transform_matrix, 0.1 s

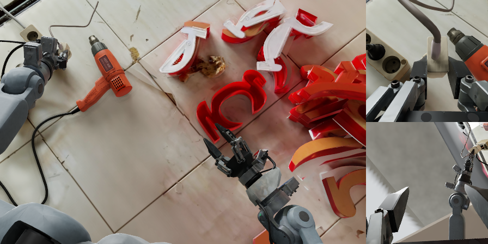R 387 105 360, 35 94 -2, -46 16 -87, 69. L 450 653 147, 64 22 -74, 35 -94 2, 21. Camera 111 34 1451, 24 13 -96, 49 -87 0
right matrix: 0.813 -0.463 0.353 0.387 -0.316 0.158 0.936 0.105 -0.489 -0.872 -0.018 0.360; gripper: 0.069
left matrix: 0.684 0.350 0.640 0.450 0.273 -0.936 0.221 0.653 0.677 0.023 -0.736 0.147; gripper: 0.021

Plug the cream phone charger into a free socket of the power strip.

right matrix: 0.812 -0.464 0.353 0.387 -0.316 0.159 0.935 0.104 -0.490 -0.871 -0.018 0.359; gripper: 0.070
left matrix: 0.686 0.358 0.633 0.451 0.273 -0.933 0.233 0.660 0.674 0.013 -0.739 0.142; gripper: 0.000
